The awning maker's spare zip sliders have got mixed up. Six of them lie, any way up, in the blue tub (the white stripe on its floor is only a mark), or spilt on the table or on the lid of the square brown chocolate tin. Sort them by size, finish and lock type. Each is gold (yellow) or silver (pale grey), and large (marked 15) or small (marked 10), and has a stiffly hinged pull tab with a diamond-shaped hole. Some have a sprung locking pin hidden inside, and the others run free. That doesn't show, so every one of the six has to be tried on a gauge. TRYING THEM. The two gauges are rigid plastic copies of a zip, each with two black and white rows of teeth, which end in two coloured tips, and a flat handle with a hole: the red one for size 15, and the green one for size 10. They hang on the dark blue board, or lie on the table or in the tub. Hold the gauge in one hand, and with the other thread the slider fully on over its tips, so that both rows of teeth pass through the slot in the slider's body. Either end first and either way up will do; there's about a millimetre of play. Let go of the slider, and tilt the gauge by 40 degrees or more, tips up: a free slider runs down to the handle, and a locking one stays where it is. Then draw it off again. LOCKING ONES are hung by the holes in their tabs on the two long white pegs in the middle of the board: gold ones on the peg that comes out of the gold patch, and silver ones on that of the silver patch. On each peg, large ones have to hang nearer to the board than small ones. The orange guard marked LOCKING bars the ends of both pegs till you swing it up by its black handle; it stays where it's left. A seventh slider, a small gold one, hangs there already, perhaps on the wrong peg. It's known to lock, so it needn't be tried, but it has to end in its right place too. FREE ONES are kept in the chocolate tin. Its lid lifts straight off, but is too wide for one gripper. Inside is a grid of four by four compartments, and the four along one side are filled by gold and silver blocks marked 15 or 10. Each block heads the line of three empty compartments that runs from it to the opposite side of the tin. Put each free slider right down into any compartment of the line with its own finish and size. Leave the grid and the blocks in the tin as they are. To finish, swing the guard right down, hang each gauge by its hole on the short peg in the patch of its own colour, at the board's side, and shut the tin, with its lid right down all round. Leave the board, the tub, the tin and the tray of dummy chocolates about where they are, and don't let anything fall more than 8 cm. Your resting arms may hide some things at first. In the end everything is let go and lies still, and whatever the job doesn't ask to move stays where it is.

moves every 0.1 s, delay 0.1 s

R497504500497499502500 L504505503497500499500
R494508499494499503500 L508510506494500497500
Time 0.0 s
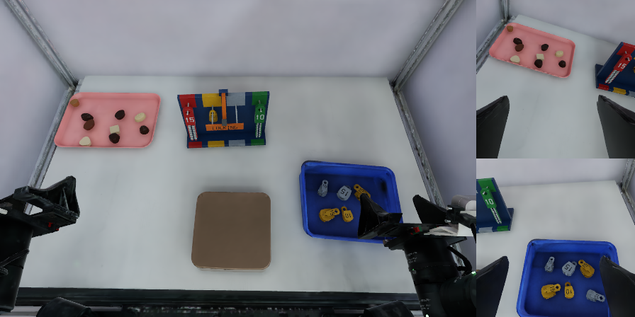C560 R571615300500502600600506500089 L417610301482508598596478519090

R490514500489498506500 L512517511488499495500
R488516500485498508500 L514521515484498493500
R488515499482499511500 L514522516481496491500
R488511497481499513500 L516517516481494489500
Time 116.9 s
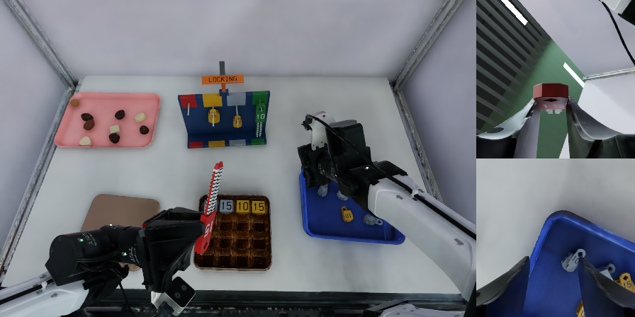C560 R551659335483575563593490536045 L493594276592464486536569563025

R530504487489492497500
R529507486488491497500
R529513484486489497500
R535517482483489496500
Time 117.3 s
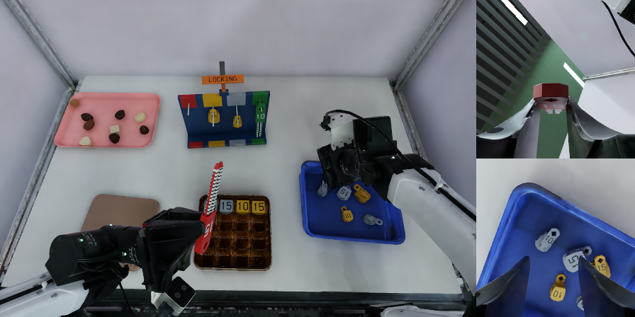C560 R563659333484581556591490540045 L493594276592464486536569563025

R530517484485491497500
R528519483484490497500
R525519483483490497500
R527518484483490497500
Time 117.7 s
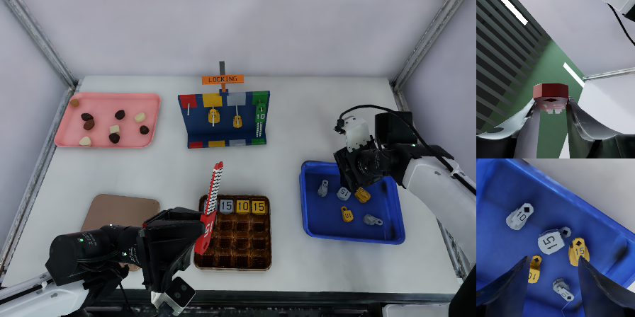C560 R575662331485588545588491546045 L493594276592464486536569563025

R525518484484492497500
R517518483485492498500
R511517485487492499500
R508517487488493499500
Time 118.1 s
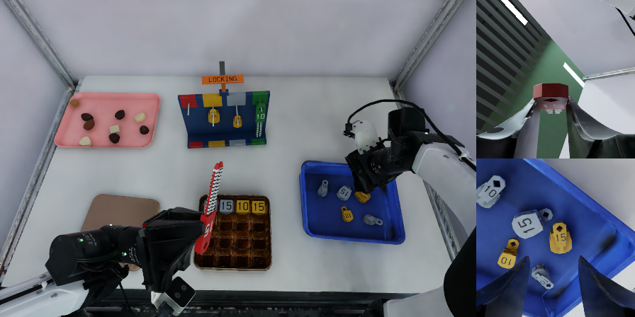C560 R584666330487593533585494552045 L493594276592464486536569563025

R507516488489495499500
R505514489490496499500
R505512489490497499500
R506512489491497499500
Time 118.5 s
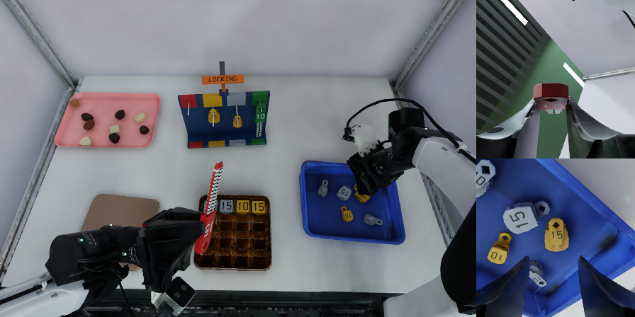C560 R586669329487596526583496556045 L493594276592464486536569563025

R508512489491498498500
R507511488491498498500
R504509489492499499500
R502507490493499499500
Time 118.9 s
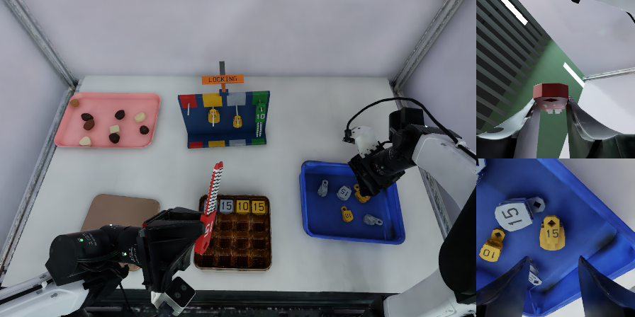C560 R588671328487597522581498558045 L493594276592464486536569563025

R501506490494499500500
R500506490495500500500
R500506490495500500500
R500506491495500500500
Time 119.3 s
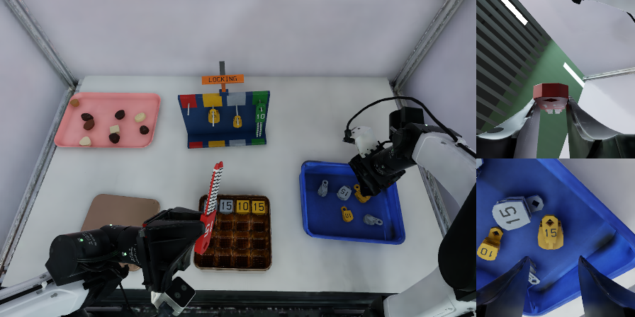C560 R588671328487597521581498559045 L493594276592464486536569563025

R500505492496500500500
R500504494
R500502497
hold
